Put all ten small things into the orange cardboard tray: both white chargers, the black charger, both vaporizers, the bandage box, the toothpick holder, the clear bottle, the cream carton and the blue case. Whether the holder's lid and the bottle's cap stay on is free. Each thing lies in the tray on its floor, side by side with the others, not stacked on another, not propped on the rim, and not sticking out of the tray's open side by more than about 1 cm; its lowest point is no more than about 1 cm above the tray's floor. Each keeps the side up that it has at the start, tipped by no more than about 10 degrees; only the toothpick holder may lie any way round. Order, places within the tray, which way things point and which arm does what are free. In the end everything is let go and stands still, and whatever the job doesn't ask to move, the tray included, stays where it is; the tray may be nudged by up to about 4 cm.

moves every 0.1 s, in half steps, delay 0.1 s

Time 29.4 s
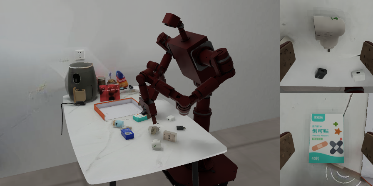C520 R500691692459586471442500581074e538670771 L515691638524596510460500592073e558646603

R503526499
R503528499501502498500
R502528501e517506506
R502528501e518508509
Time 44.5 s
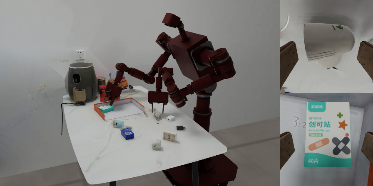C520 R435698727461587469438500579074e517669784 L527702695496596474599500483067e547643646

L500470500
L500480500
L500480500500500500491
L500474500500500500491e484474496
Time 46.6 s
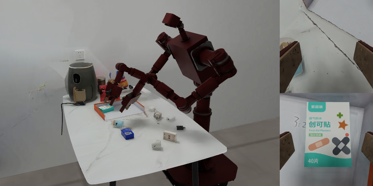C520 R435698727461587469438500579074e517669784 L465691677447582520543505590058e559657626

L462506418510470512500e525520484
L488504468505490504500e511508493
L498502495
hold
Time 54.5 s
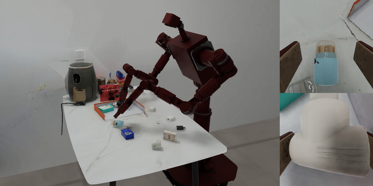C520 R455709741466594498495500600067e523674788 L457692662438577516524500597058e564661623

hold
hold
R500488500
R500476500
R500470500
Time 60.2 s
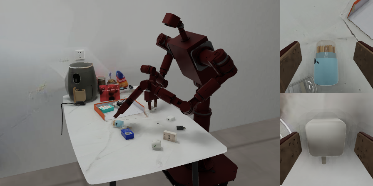C520 R520708727501600500566499575057e543676780 L457692662438577516524500597058e564661623

R500514500
R500516500
R500510500500500500471
R500504500500500500471
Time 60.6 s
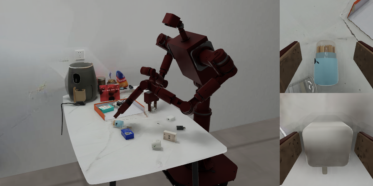C520 R519711727501600500566500575048e543677782 L457692662438577516524500597058e564661623

R500500500500500500490
R500500500500500500491
R500500500500500500491
R500488500
R500476500
R500472500
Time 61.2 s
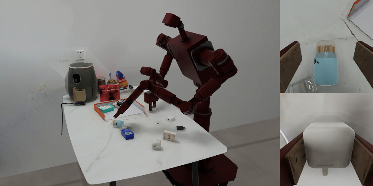C520 R520710728501600500566499575039e543677782 L457692662438577516524500597058e564661623

R500472500e479494492
R498472499e477494492
R498472499
R500472500
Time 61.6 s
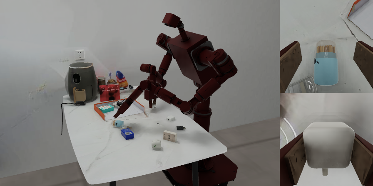C520 R520704727501600500566499575039e540675780 L457692662438577516524500597058e564661623

R500472500
R498472499
R498472499
R500470500
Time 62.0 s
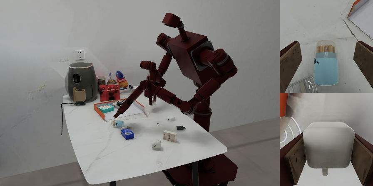C520 R520699728501600500566499575039e538673777 L457692662438577516524500597058e564661623

R500472500
R500486500
R498496499
hold
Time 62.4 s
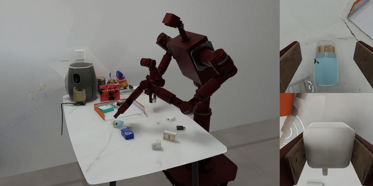C520 R520694727501600500566499575039e536672775 L457692662438577516524500597058e564661623

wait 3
R472504511500504500490e486502508
R401512543502512501490e454502526
R329516584504520500490e419498547
R296508615502526501490e401492560
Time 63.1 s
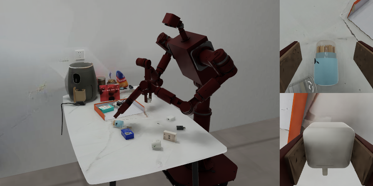C520 R506696734502600501570498572039e530672778 L457692662438577516524500597058e564661623

R315496620499526502490e410488561
R378492587499518502490e439490544
R453496536499508502490e476496519
R492500505
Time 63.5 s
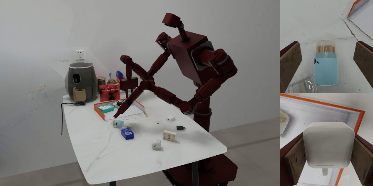C520 R474696754501600501580499560039e514670788 L457692662438577516524500597058e564661623

hold
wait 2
R501512498
R500522494498500499490
R500516496
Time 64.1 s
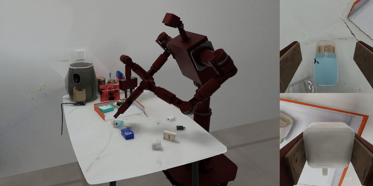C520 R473697754500600500580500560039e514670789 L457692662438577516524500597058e564661623

R501518498
R500524500e524508494
R500528500e528510493
R503530499
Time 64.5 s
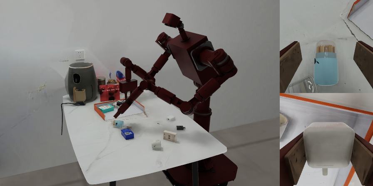C520 R473701753500600500580500561039e518671789 L457692662438577516524500597058e564661623

R502530501
R500528500
R500522500
R500516500
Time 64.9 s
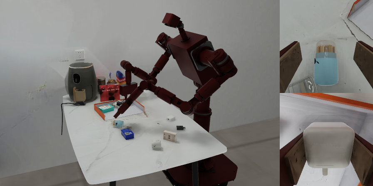C520 R474707753500600500580500560039e521673789 L457692662438577516524500597058e564661623

R500514500
R500510500
R502508501e514502492
R500504500500500500514e512500491
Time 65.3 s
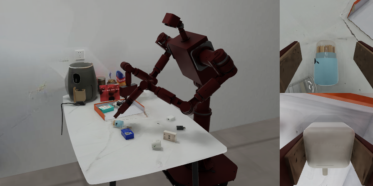C520 R473710753500600500580500560039e522674789 L457692662438577516524500597058e564661623

R501502498500500500513
hold
hold
hold
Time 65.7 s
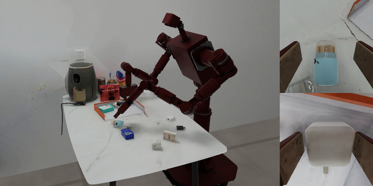C520 R474710753500600500580500560052e523674789 L457692662438577516524500597058e564661623

hold
R499488502
R499476502
R502472501
R500472500
R500472500
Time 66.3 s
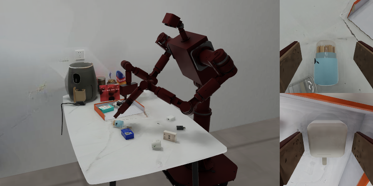C520 R474706753500600500580500560052e522673788 L457692662438577516524500597058e564661623

R500472500
R500470500
R498480499
R498488499500500500522
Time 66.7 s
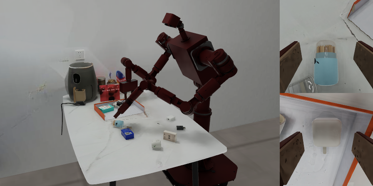C520 R474700753500600500580500560052e519671786 L457692662438577516524500597058e564661623

R500490500500500500522e505496487
R500494500500500500506e506498489
hold
hold
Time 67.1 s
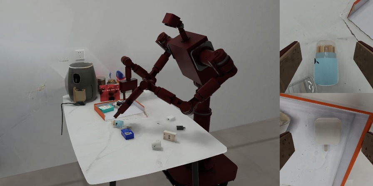C520 R473698753500600500580500561074e519670785 L457692662438577516524500597058e564661623

hold
R499498502499496502500e501502503
R497492508501488503500e499502502
R497486514502480505500e497500501
R495478519504472508500e499500502
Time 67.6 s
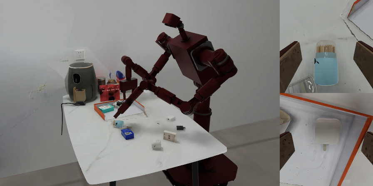C520 R473697754499600500576501566074e519670785 L457692662438577516524500597058e564661623

R494474523505466508500e497500503
R493472525505464510500e497500503
R495470526505462510500e497500503
R497472525507464509500e497500503
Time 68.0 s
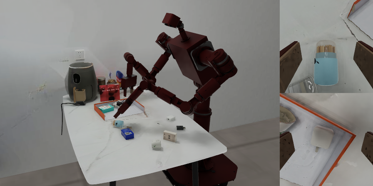C520 R472692758492600502556502583074e519670785 L457692662438577516524500597058e564661623

R498474523508468507500e495500502
R499478521506472507500e497500503
R501482515504478506500e497500501
R501490509503486503500e499500502
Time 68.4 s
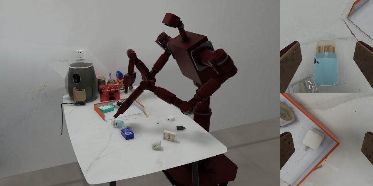C520 R472687763486599505535501593074e518670786 L457692662438577516524500597058e564661623

R500496504e498500499
hold
hold
hold
